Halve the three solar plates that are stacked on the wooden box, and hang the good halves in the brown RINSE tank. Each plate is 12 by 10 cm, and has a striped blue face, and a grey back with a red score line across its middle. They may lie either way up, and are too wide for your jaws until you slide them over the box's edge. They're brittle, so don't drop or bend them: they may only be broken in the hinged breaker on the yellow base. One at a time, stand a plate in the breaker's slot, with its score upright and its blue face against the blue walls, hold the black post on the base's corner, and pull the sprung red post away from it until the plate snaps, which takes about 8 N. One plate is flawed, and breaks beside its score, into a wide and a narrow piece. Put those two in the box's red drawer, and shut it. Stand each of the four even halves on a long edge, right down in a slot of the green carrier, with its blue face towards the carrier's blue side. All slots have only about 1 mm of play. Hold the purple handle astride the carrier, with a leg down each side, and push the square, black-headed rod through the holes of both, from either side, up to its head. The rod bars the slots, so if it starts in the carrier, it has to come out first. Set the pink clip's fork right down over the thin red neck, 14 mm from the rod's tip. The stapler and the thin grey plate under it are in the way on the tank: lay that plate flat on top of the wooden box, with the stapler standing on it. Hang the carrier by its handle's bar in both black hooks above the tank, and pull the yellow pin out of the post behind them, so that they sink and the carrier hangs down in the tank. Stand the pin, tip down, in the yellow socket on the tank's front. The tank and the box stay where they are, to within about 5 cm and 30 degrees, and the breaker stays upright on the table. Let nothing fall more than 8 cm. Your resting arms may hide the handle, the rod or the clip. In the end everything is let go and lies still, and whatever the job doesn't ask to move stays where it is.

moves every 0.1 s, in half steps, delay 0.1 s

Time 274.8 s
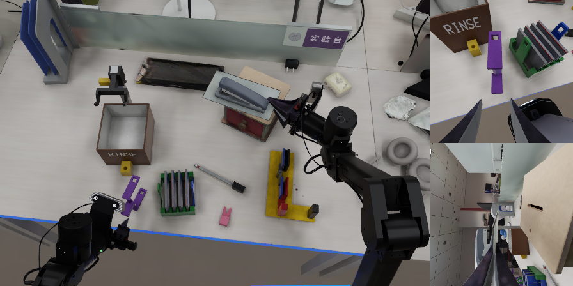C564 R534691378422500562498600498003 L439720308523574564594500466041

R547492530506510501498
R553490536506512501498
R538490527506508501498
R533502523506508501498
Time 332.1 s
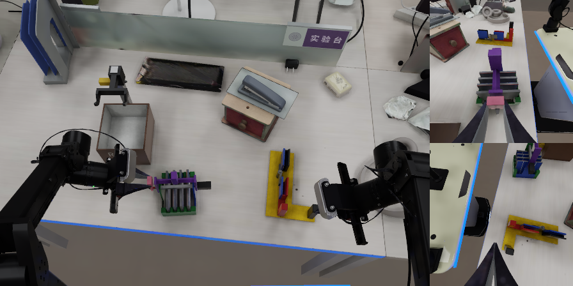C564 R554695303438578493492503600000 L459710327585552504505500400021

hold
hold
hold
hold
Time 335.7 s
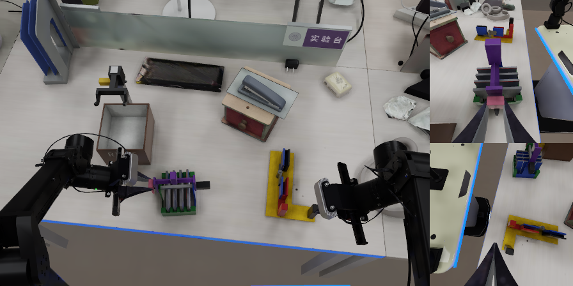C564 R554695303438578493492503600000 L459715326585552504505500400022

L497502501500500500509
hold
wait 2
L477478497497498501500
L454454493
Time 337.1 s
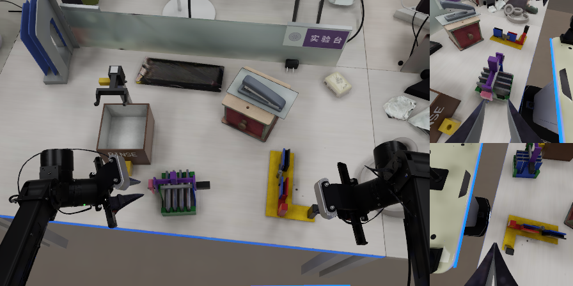C564 R554695303438578493492503600000 L456701319577558527536496407032

L517490511491454504500
L517490511493454505500
L517490511493454505500
L517490511493452505500
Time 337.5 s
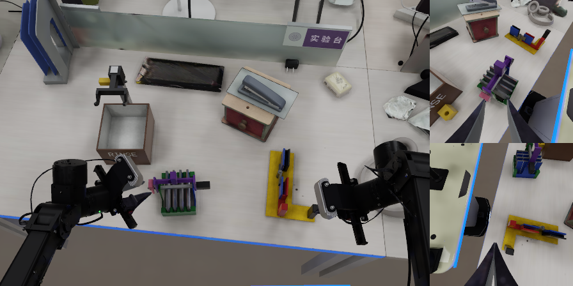C564 R554695303438578493492503600000 L460700320564564542560493420032

L515488510493452505500
L513488509495452504500
L512486511495452504500
L514480512496452503500
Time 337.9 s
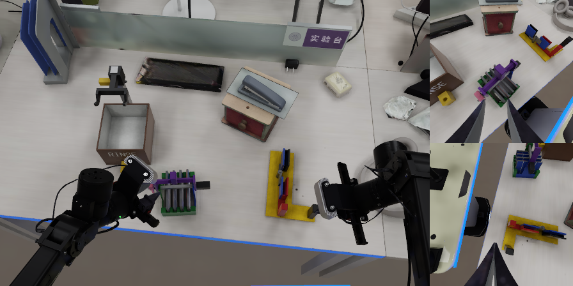C564 R554695303438578493492503600000 L464699319548570553578493438032

L514482512495450504500
L511486508495450504500
L510486507495450504500
L512486507495452504500
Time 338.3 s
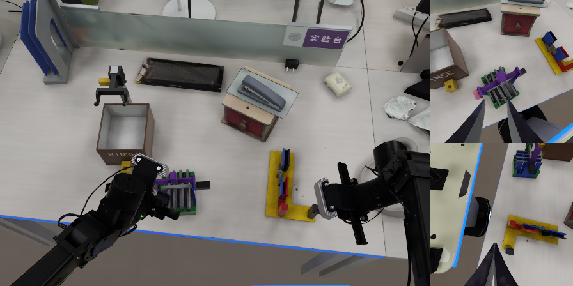C564 R554695303438578493492503600000 L468697319529574561592496461032

L513488509495452504500
L512492511497456505500
L506492510500466504500
L503494511502474501500
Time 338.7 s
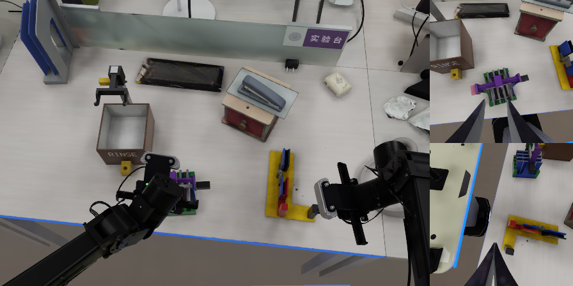C564 R554695303438578493492503600000 L471697320510578562599499485032

L504494514502478501500
L506496515502478501500
L507496513501478503500
L508496514501480503500
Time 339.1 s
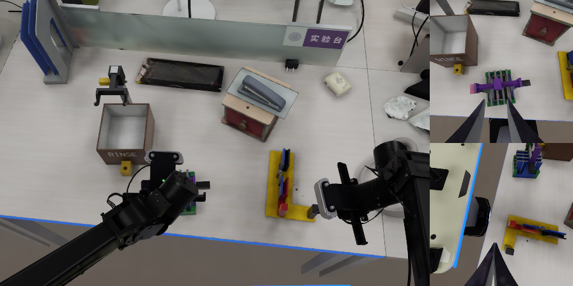C564 R554695303438578493492503600000 L473697321502579561600500496032

L503494511504486502500
L498492508506490501500
L496490507506494501500
L496492507506496501500
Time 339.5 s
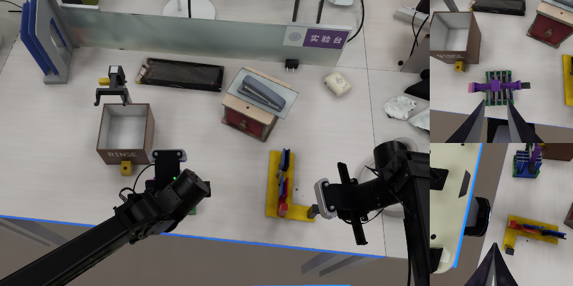C564 R554695303438578493492503600000 L474697322497580560600502504032

L496492507504496500500
L496492507504496500500
L499492506504498500500
L499492506504498500500
L499492506504498500500
L499492506505498498500
L501492507505498498500
L502492505504498500500
L502492505
L499492506
L499492506504498500500
L499492506504498500500
L497508521505496498500
L495524538506496497500
L497536544506498497500
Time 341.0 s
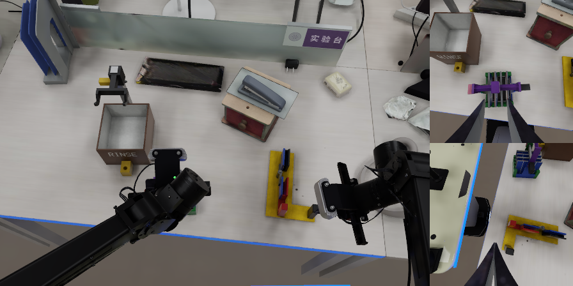C564 R554695303438578493492503600000 L474699324496579561600501505032

L502534542
L506518526
L504504514
L502496505503500499468
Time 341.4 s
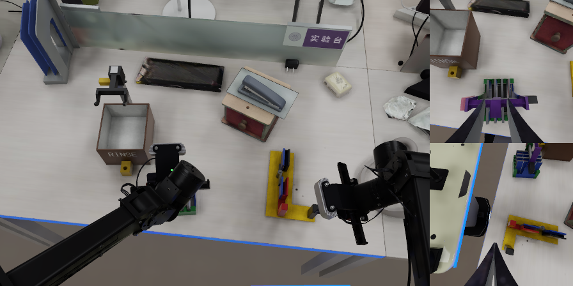C564 R554695303438578493492503600000 L473704329497579561600500505032

L501498503502500501468
L501498503502500501482
L501498503502500501487
L501498503502500501487
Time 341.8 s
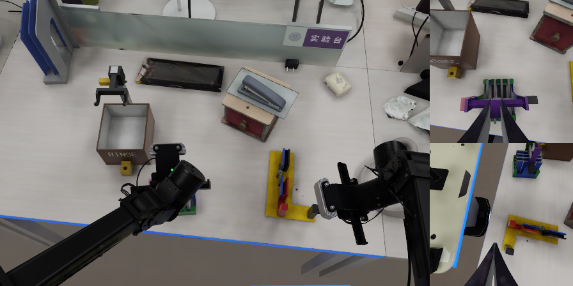C564 R554695303438578493492503600000 L473704329497579562600500505014

L501496503502500501487
L501476503
L500456504
L498438504
L499424506
L485416508505498498490
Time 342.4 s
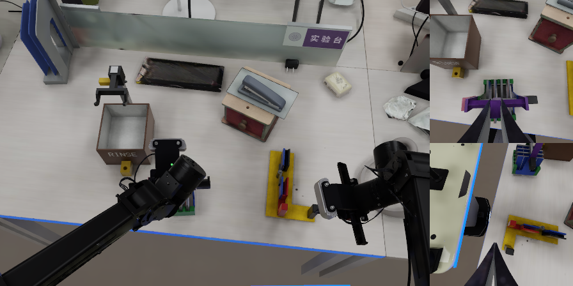C564 R554695303438578493492503600000 L473698329496580560600501504014

L470414504
L453412502
L442408502507500499490
L432416511507502499490
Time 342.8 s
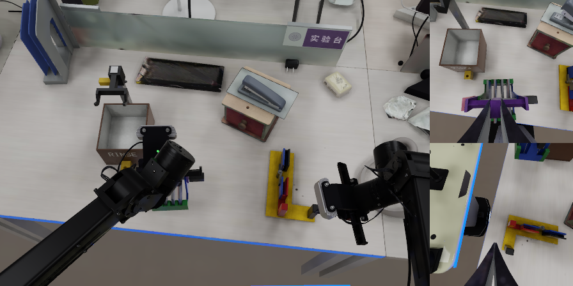C564 R554695303438578493492503600000 L468684329497581559600501504014

L430426516507502499490
L430442524507502499490
L433454527507504499490
L447462526507504499490
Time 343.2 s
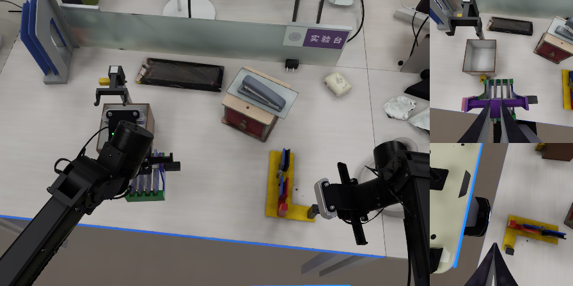C564 R554695303438578493492503600000 L455674332497581559600500504014

L447464530507504499490
L444464536508506498490
L451468535510504499490
L462476550509504500490
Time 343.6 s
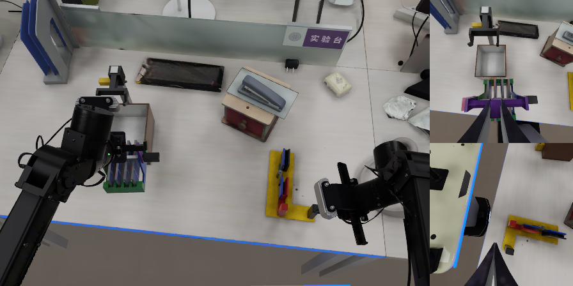C564 R554695303438578493492503600000 L443670336498581558600500503014

L467480564510504499490
L480482553511504497490
L487482550513502498490
L493480551513504498490
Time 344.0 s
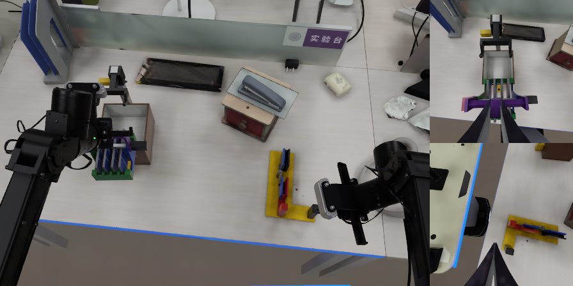C564 R554695303438578493492503600000 L437671344498582558600501502014

L495482554513504498490
L495480543512502500490
L499476536513500498490
L501476532511500497490
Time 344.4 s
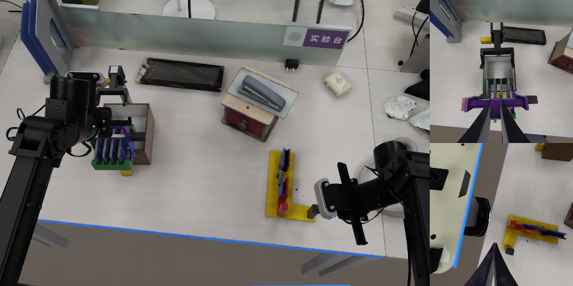C564 R554695303438578493492503600000 L436672351499581558600501500014

L502478530511500497490
L501480528511500497490
L501478528512500500490
L503476529513500498490
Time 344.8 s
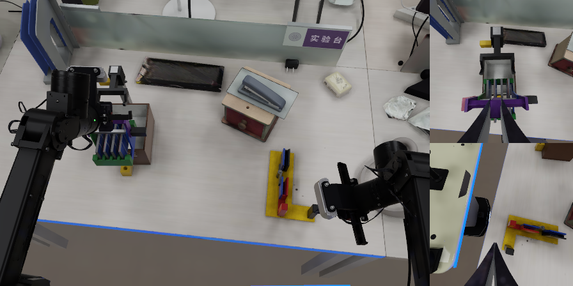C564 R554695303438578493492503600000 L436672354500582558600500500014

L501476528513500498490
L501476523513500498490
L500476516512500500490
L501476514512500500490
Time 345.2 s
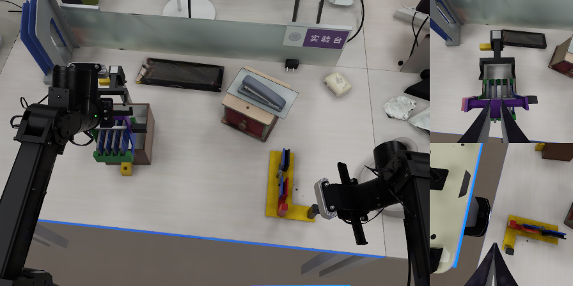C564 R554695303438578493492503600000 L436673356500581558600500500014

L501476514512500500490
L500476512510500499490
L500474512513500498490
L500476512511500497490
L500476512510500499490
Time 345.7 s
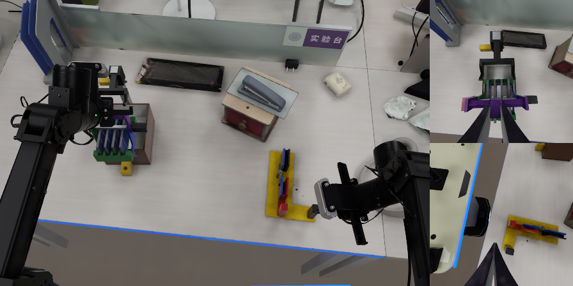C564 R554695303438578493492503600000 L436673357500581558600500499014

L501476510510498499490
L501478510510498499490
L500480509510498499490
L500478509510500499490
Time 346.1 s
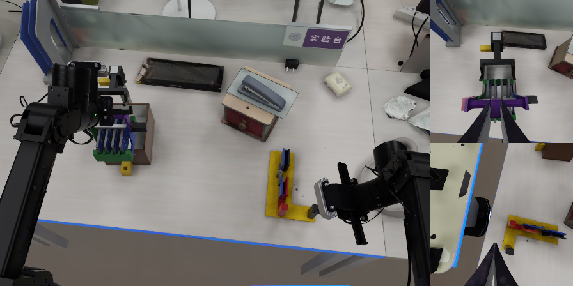C564 R554695303438578493492503600000 L436672357500581558600500499014

L500478509510500499490
L501480510510500499490
L501480510510500499490
L501480510510500499490
L501478510510500499490
L501478510510500499490
L502480508510500499490
L502480508510500499490
L502482508510500499490
L501482507508498498490
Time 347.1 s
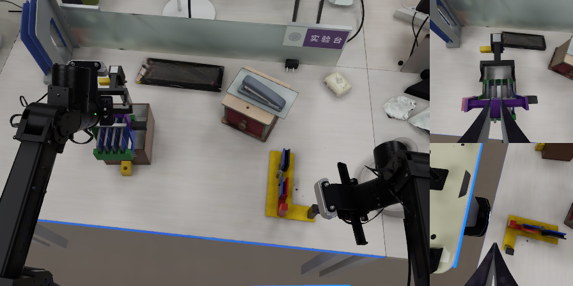C564 R554695303438578493492503600000 L436672357500581559600500500014

L499482506507498499490
L500482504507500499490
L500482504507500499490
L500484504507500499490
L502484505507500499490
L502482505507500499490
L500482504508498498490
L500484504507498499490
L500484504507500499490
L500480525510500499490
L501478544514498499490
L503480557514500499490
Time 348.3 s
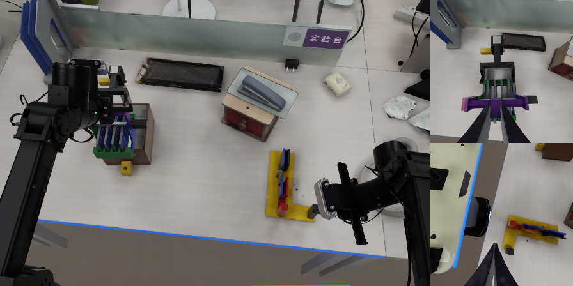C564 R554695303438578493492503600000 L436671359500580560600500499014

L501480557513500500490
L499482552512500500490
L500486546509500500490
L501494532507500499490
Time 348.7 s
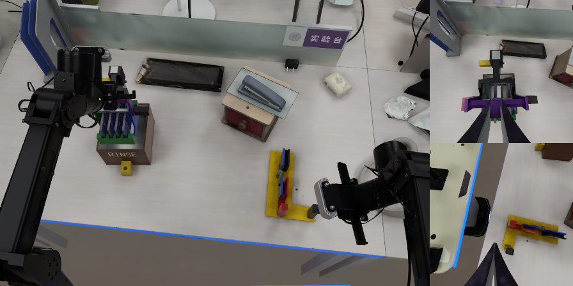C564 R554695303438578493492503600000 L436672367500578562600501499014

L499502518
L500504509505500498490
L500502509
L501494510507500499490
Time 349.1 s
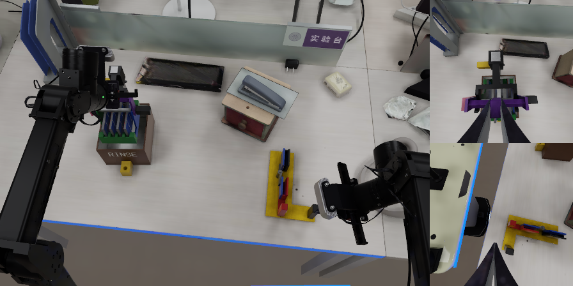C564 R554695303438578493492503600000 L436676370500579561600501499014

L501494507505500498490
L502498505
L502502505
L502502505
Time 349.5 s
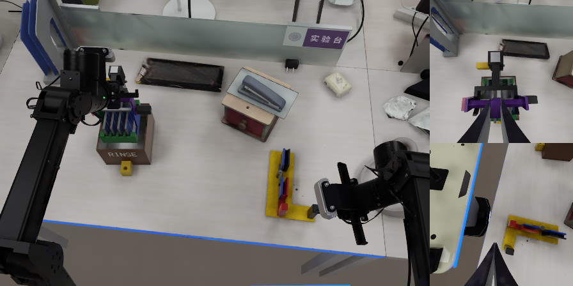C564 R554695303438578493492503600000 L436676371500579562600501499014

L502502505
L502502505
L502502505
L502502505
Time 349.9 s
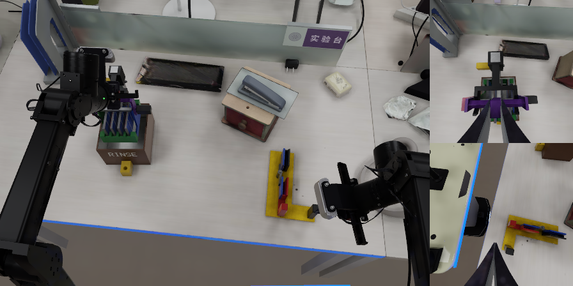C564 R554695303438578493492503600000 L436676371500578562600501499014

L502502505
L502502505
L502502505
L502502505
L502502505
L500502504
L500502504
L500502504
L502502505
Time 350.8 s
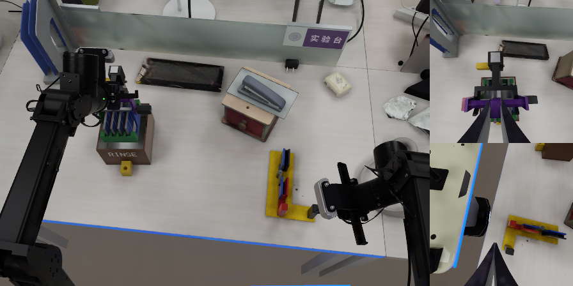C564 R554695303438578493492503600000 L436677371500578563600500499014

L502502505500500500519
L501500503500500500519
L500502500499500502515
L499498493
L499498493
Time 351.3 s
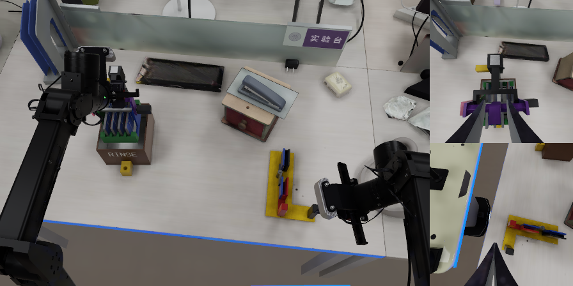C564 R554695303438578493492503600000 L436677372500577564600500499032

L499498493
L498500492
L498472474
L498446458
L494430460502498492500
L490428472506498481500
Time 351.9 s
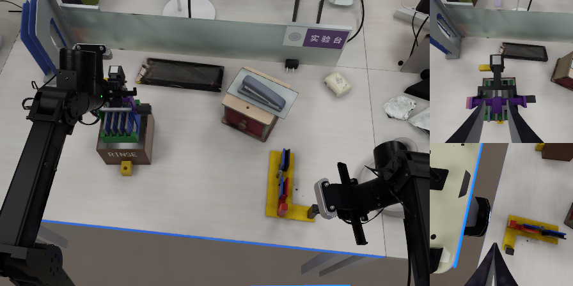C564 R554695303438578493492503600000 L436671370500576564600500500032

L490444493507498470500
L486454504510496465500
L492480519508494461500
L495496529507494458500
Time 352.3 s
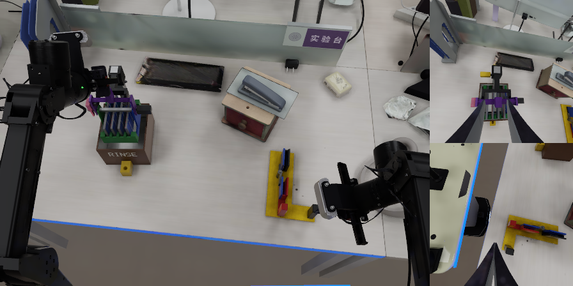C564 R554695303438578493492503600000 L434661371511570570598483501032

L495512538505494457500
L495524543503496456500
L494524540503496456500
L493520537503496456500
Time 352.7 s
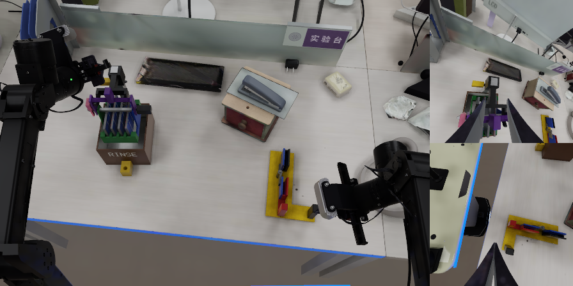C564 R554695303438578493492503600000 L432664379526562574591458504032

L491518534503498456500
L487520532503500456500
L484522525502500455500
L483520523502502455500
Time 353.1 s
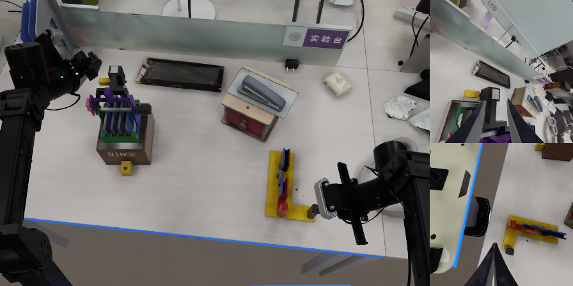C564 R554695303438578493492503600000 L430668386537553576578438505032

L482518517502504455500
L480520512502504455500
L476522503499506456500
L474522497499508456500
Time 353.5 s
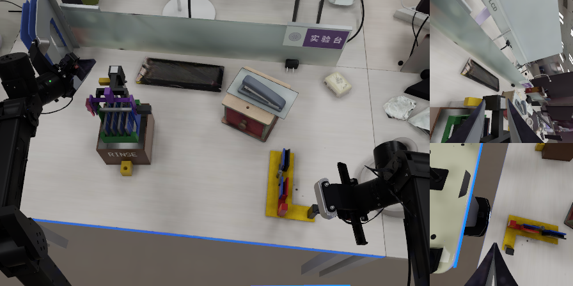C564 R554695303438578493492503600000 L425674390551538577556417504032

L472524489498512458500
L472526485496514457500
L479526484496516457500
L484526487498518458500
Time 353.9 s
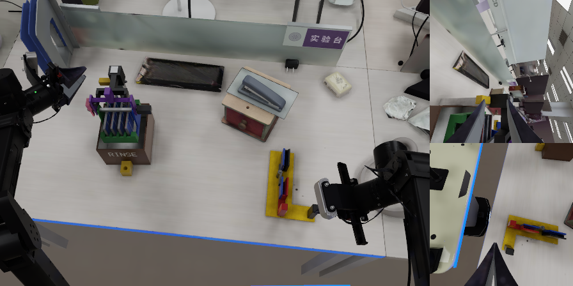C564 R554695303438578493492503600000 L418680389563524574532405503032

L503524490499524463500
L515520494501526469500
L516510495501520478500
L514506492499516486500
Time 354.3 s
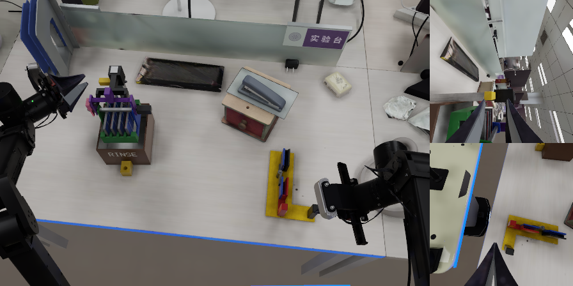C564 R554695303438578493492503600000 L418686388575508566511401500032

L512506491497514489500
L509510491496512491500
L509512491496512491500
L509512491496510491500
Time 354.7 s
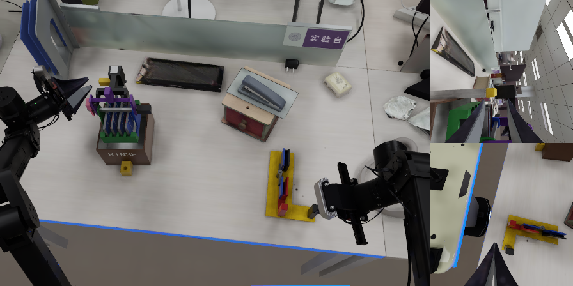C564 R554695303438578493492503600000 L419688387580503560505400499032

L508512493496510491500
L507510495495510493500
L505504496496508495500
L504498497
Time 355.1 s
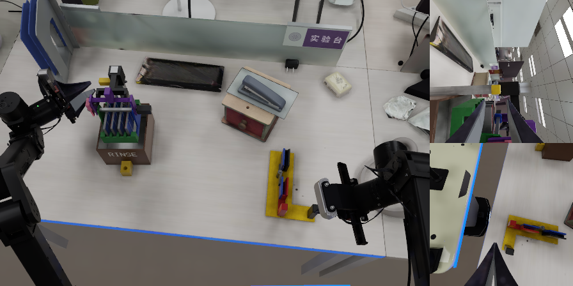C564 R554695303438578493492503600000 L421691386583500556501400499032

L503494499
L503496499
L501496498
hold
L500496500
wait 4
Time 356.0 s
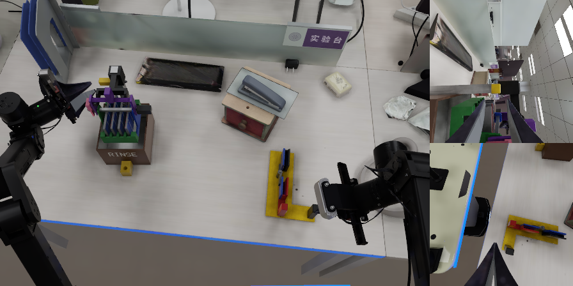C564 R554695303438578493492503600000 L421690386584500555500400499032

hold
hold
hold
hold
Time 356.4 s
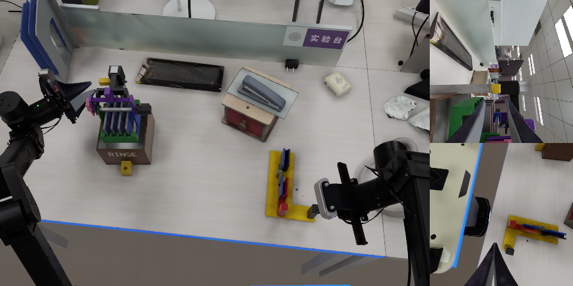C564 R554695303438578493492503600000 L421690386584500554500400501032

L514498508503500499500
L526500514
L529502518504498500500
L523504512
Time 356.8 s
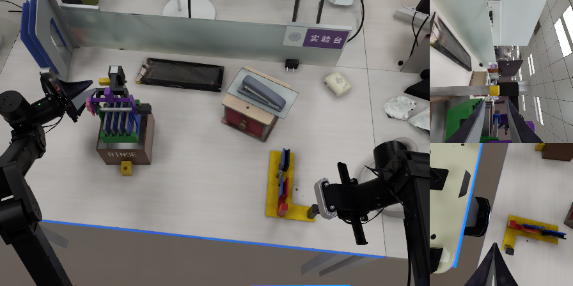C564 R554695303438578493492503600000 L423690387584499554500400500032

L515502510
L509500512
L511500513
L513504514
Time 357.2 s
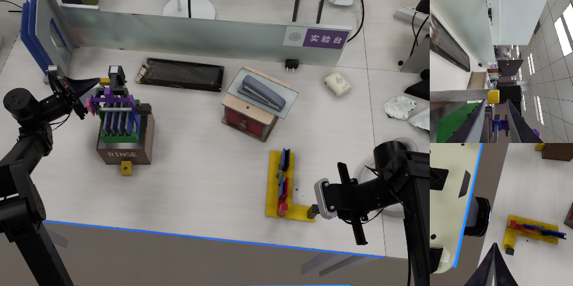C564 R554695303438578493492503600000 L426690389584499554500400499032

L514504512
L514504512
L507504508
L502506505
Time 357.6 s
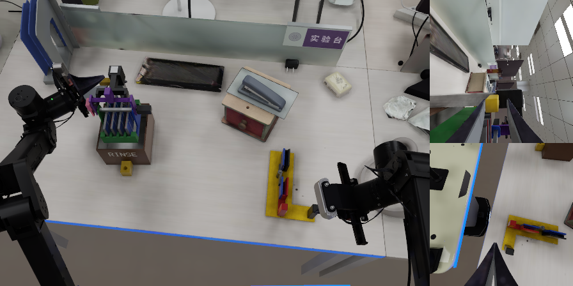C564 R554695303438578493492503600000 L429690390584499554499400499032

L498506504
L498504504
L498502504
hold
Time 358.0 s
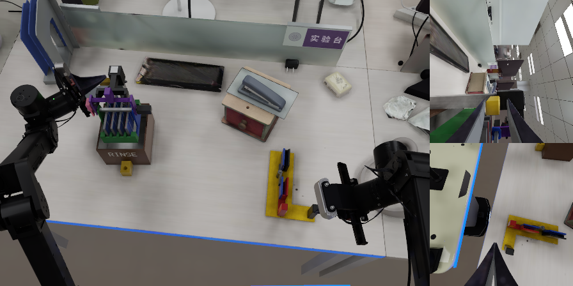C564 R554695303438578493492503600000 L430690391584499554500400499032

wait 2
L500504500
L500506500
L500506500502500501468
L500504500502500501468
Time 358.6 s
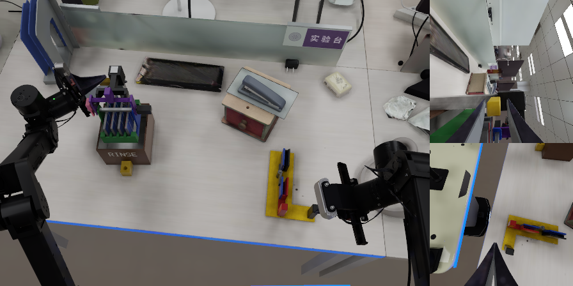C564 R554695303438578493492503600000 L430690391584499554500400499025

L500502500502500501482
L501500498500500500486
L501500498500500500486
L500500500500500500486
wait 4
L494500499
L485500499
L478500499
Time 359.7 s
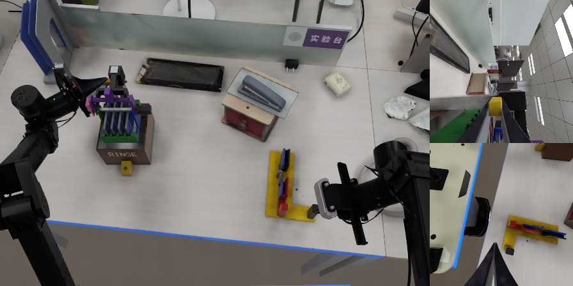C564 R554695303438578493492503600000 L430691391584499554500400499016

L473500499
L475500500
L476500498
L475500500
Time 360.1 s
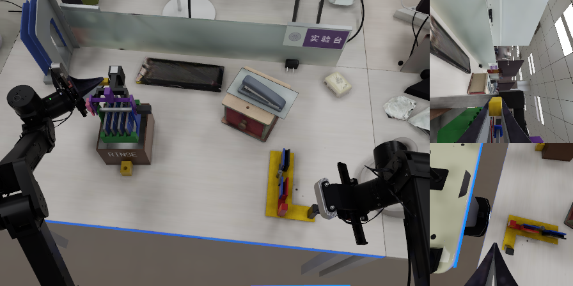C564 R554695303438578493492503600000 L427691391584499554500400499016

L475500500
L480500498
L487500500
L491500500
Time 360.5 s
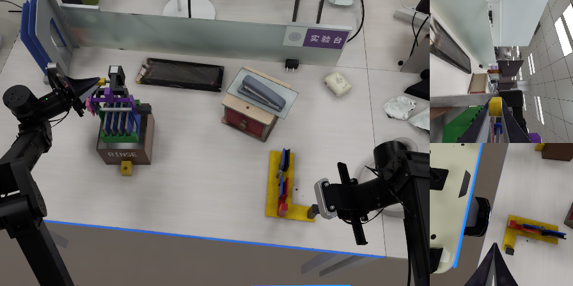C564 R554695303438578493492503600000 L425691391584499554500400499016

L491500500
L491500500
L491500500
L489500499
L491500500
L494500499
hold
